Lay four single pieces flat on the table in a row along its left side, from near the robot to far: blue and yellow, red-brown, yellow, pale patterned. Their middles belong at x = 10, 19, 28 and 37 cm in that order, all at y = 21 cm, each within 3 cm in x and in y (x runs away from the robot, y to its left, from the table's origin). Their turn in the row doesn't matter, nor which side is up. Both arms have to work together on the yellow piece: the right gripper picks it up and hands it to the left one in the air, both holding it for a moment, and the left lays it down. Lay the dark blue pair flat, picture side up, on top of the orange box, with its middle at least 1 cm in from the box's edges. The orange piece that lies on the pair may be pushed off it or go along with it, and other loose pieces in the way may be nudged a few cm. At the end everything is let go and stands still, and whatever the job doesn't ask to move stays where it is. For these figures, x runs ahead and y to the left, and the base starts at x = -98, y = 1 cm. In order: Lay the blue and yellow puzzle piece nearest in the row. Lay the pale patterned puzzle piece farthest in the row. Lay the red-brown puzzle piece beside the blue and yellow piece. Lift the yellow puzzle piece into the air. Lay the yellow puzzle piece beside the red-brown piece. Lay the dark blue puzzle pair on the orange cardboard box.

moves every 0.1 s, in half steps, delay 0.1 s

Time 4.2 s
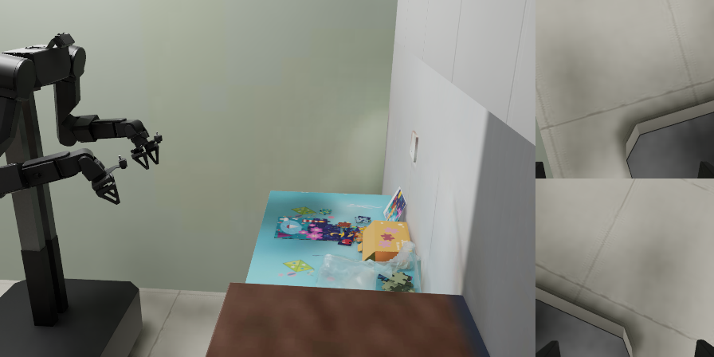C520 R371673663546587517534501406062e275648631 L377681775540590484463500407070e284646811

L496500496
hold
hold
hold
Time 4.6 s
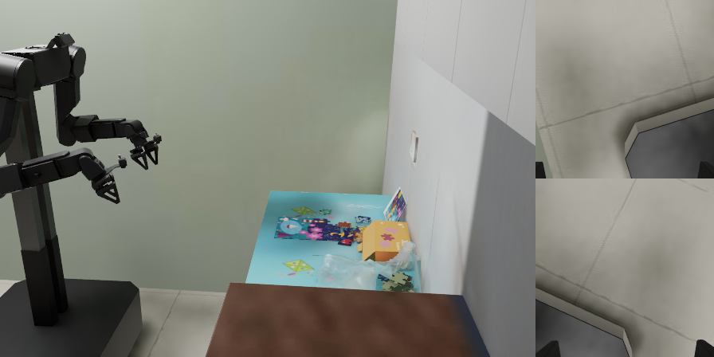C520 R371673663546587518534501406062e276648631 L377681775540590484462500407070e285646811

hold
B504499501
B509497501
B514495502
B517494502
B519493502
B520492502
B520492502
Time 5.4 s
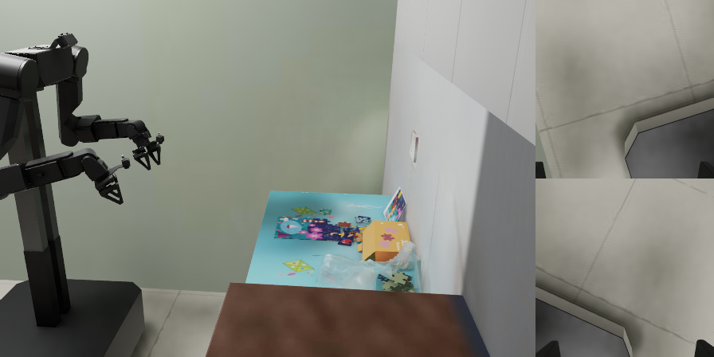C520 R376673661546587518535501406062e280648629 L381681773540590484463500407070e289646809

B520492502
B520492502
B519492502
B519492502
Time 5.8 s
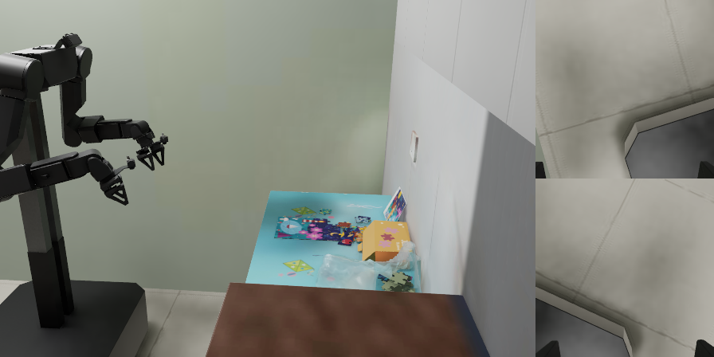C520 R380673660546587518535501406062e284648627 L385681772540590484463500407070e292646808

B519492502
B519492502
B520492502
B520492502
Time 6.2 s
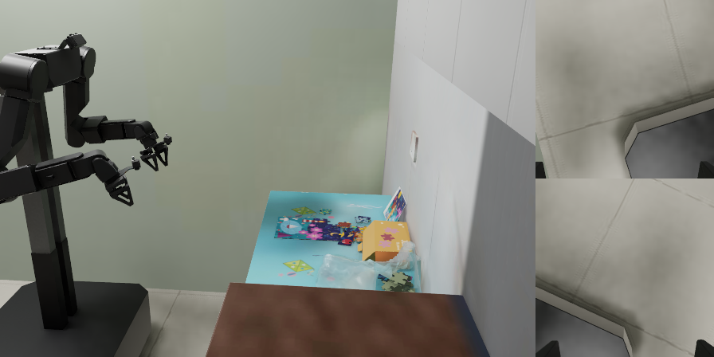C520 R385673658546587518535501406062e289648625 L389681770540590485463500407070e296646806

B520492502
B520492502
B520492502
B519492502
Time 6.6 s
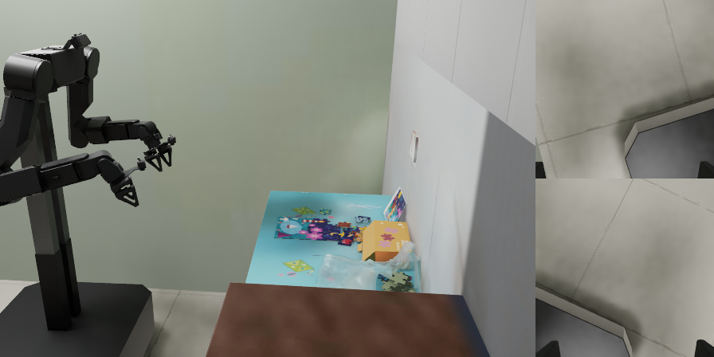C520 R390673656546587518536501407062e294648623 L393681768540590485464500407070e300646804

B519492502
B519493502
B519493502
B520493502
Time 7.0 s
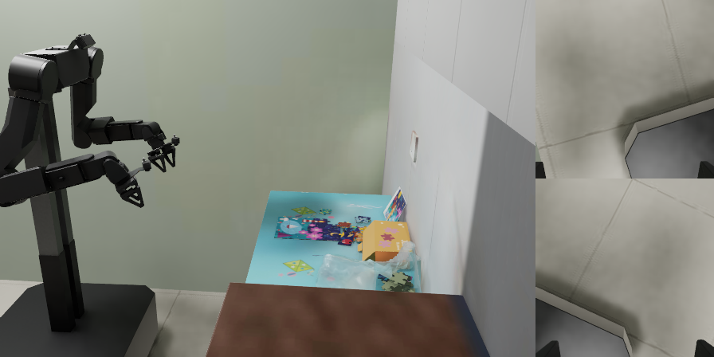C520 R394673655546587518536501407062e299648621 L398681767540590485464500407070e305646802

B520492502
B520492502
B520492503
B520492502
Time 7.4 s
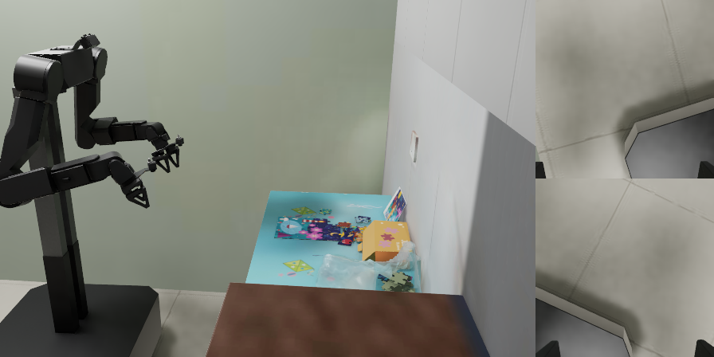C520 R400673653546587519536501407062e305648619 L403681765540590485464500407070e309646799

B519492502
B519492502
B519492502
B519492502
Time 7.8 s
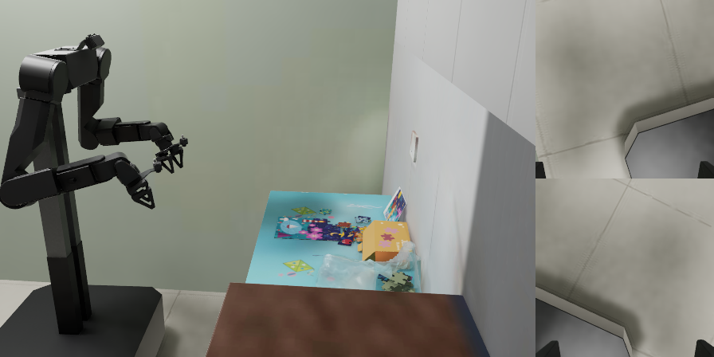C520 R405673651546587519537501407062e310648617 L407681763540590485465500406070e314646797

B520492502
B520492502
B520492502
B520492502
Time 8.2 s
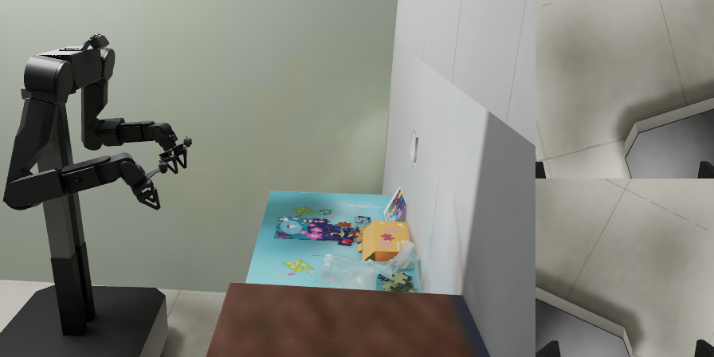C520 R409673650546587519537501407062e314648615 L411681762540590485465500406070e317646796

B519492503
B519492503
B519492502
B519492502
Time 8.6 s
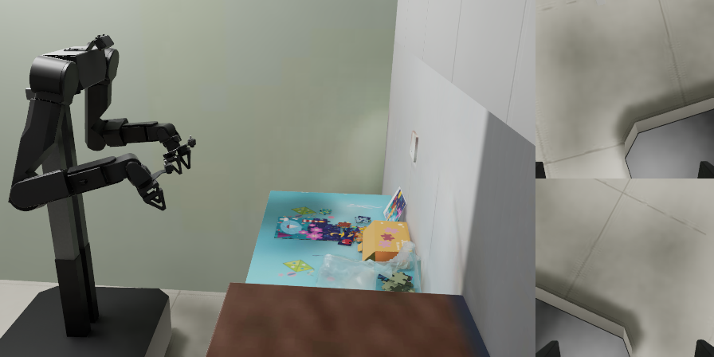C520 R414673648546587519538501407062e319648613 L415681760540590486466500406070e321646794

B520492502
B520492502
B520493502
B520493502
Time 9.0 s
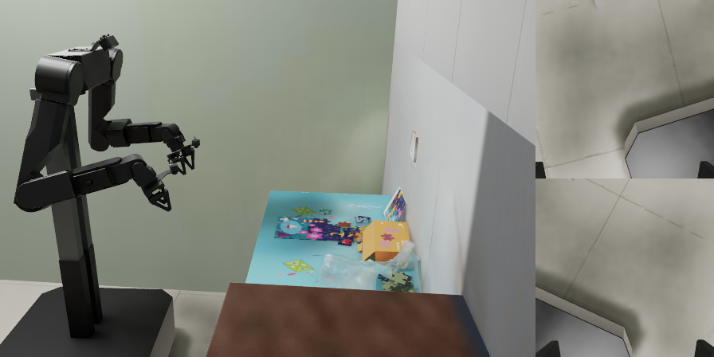C520 R418673647545587519538501407062e324648611 L419681759540590486466500406070e326646792

B519493502
B519492502
B519492502
B519492502
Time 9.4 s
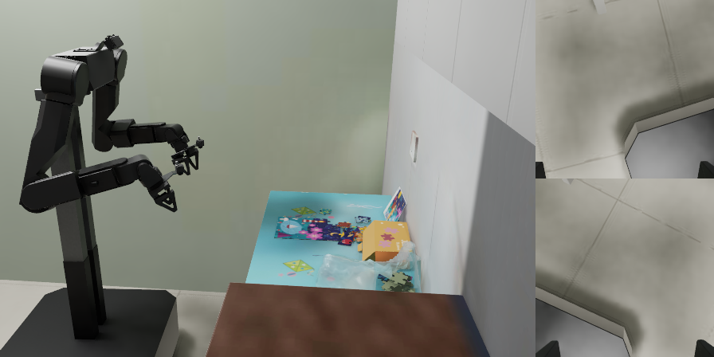C520 R424673645545587520538501408062e329648609 L424681757540590486466500406070e330646790

B520492502
B520492502
B520492502
B520492502
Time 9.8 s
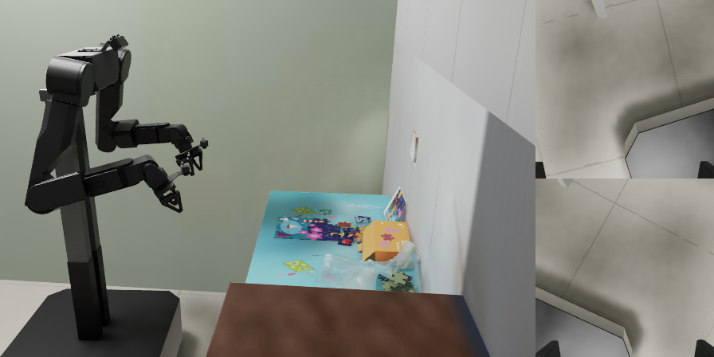C520 R428673644545587520539501408062e334648607 L428681756540590486467500406070e334646788

B519492502
B519492503
B519492502
B519492502
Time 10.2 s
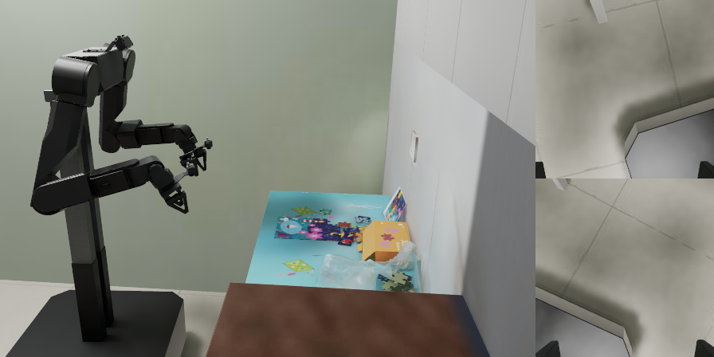C520 R433673642545587520539501408062e339648605 L433681754540590486467500406070e339646786

B520492502
B520492502
B520492502
B520492502
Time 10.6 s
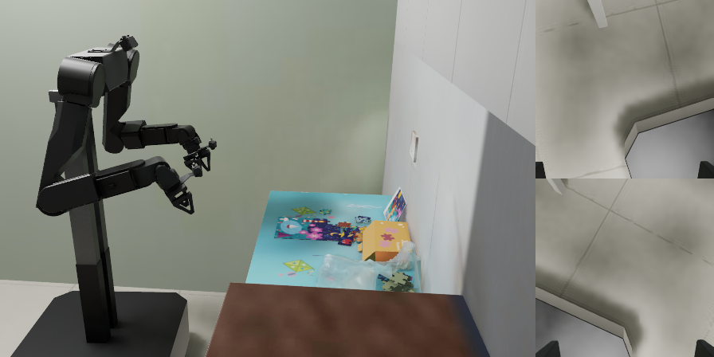C520 R438673641545587520539501408062e344648604 L437681753540590486467500405070e343646784

B519492502
B519492502
B519492502
B519492502
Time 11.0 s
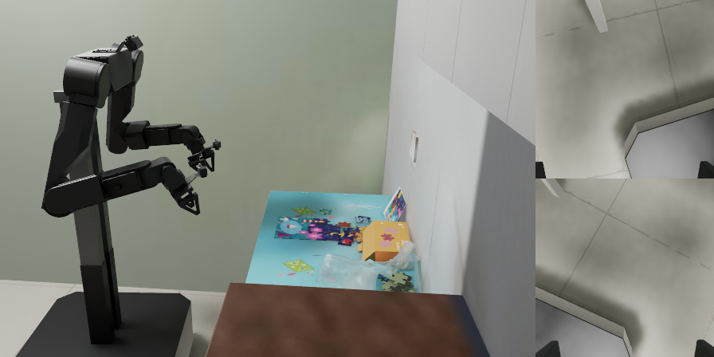C520 R442673639545587520540501408062e349648602 L441681751540590487468500405070e347646783

B520492502
B520492502
B520492502
B520492502
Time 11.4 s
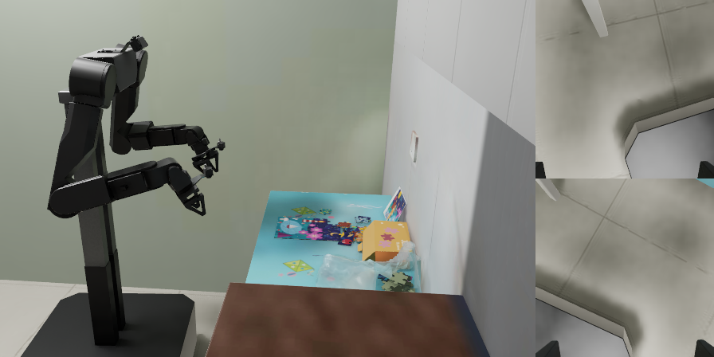C520 R448673638545587520540501408062e354648600 L446681750541590487468500405070e352646781

B519493503
B519493503
B519493502
B519492502
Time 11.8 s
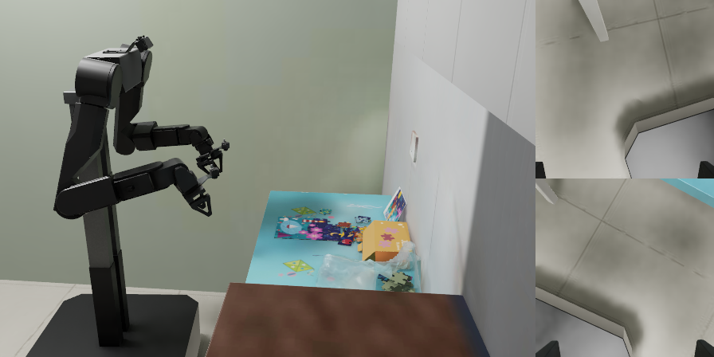C520 R452673637545587521541501409062e359648598 L450681749541590487469500405070e355646779

B520492502
B520492502
B520492502
B520492502
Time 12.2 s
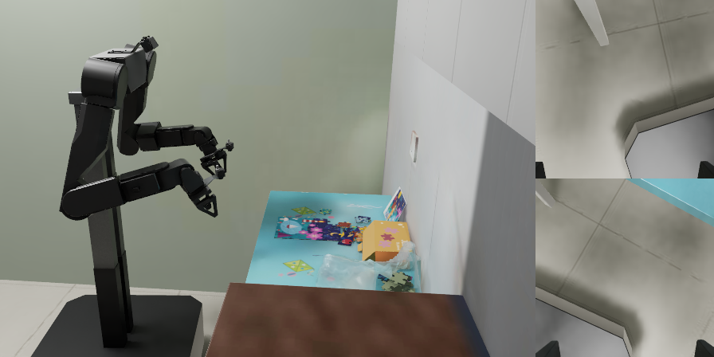C520 R458673635545587521541501409062e364648596 L455681747541590487469500405070e360646777

B519492502
B519492502
B519492502
B519492502
